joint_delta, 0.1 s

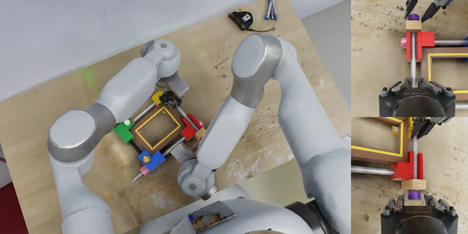R joints 6 83 -109 111 134 16 85, 273 -128 48, 37 -36 -86, 24 -85 46, 43. L joints -1 -89 78 -53 0 -19 68, 418 -91 46, -25 -7 -97, -27 96 0, 13. Camera 145 41 1239, 20 -9 -98, -42 -91 0

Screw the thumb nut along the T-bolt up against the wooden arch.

R492532495481515508524501 L500500500500500500500487
